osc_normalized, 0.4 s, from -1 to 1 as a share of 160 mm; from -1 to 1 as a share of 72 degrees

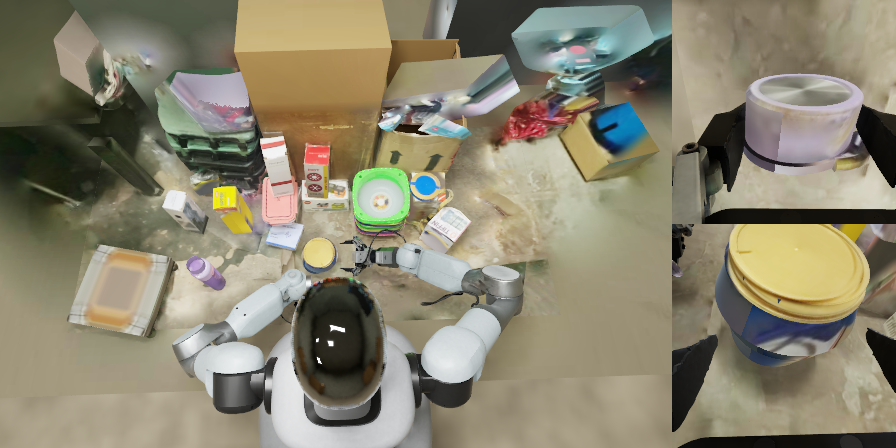R 421 -4 158, 21 82 -54, 95 -4 30, 91. L 279 154 49, 1 0 -100, 100 0 1, 65. Camera 10 -2 1609, 35 1 -94, -3 -100 -2

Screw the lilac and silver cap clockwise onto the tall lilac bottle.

[0.000, 0.000, 0.000, 0.000, 0.000, 0.000, -1.00, -0.011, -0.026, -0.119, -0.001, -0.003, 0.040, 0.49]
